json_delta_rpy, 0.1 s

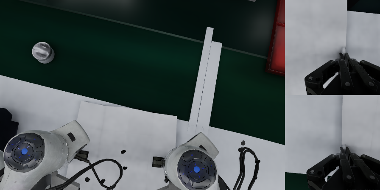R 340 -109 61, 0 0 -100, -14 99 0, 9. L 297 190 62, -1 0 -100, -9 100 0, 8. Camera 346 -15 898, 20 5 -98, 24 -97 0

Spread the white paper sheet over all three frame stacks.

{"right": {"grip": 0.00}, "left": {"grip": 0.00}}
